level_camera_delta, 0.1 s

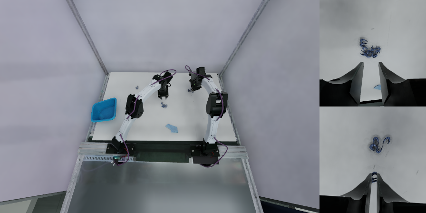R 291 887 661, -16 89 43, 94 0 34, 12. L 31 865 567, 10 96 27, 99 -11 1, 32. Camera 952, 0 87 49, 100 0 0

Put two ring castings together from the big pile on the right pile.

R500500500500500500488 L492525504498494507499
